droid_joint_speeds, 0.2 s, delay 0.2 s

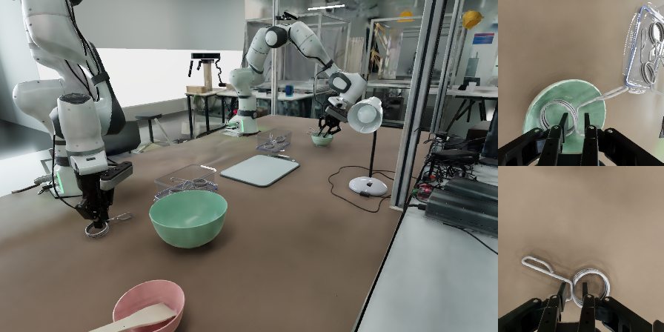R joints -13 1 -5 -168 -1 168 -43, 314 -627 25, 0 0 -100, 46 -89 0, 26. L joints -14 33 18 -105 -15 106 85, 504 522 60, -48 -13 -86, -82 -27 50, 26. Camera 1078 -961 465, -55 76 -36, 81 58 -1

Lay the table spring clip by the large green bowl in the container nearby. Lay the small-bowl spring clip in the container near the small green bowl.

[0.00, 0.00, 0.00, 0.00, 0.00, 0.00, 0.00, 0.70, 0.00, -0.03, 0.00, -0.03, -0.01, 0.01, 0.01, 0.70]
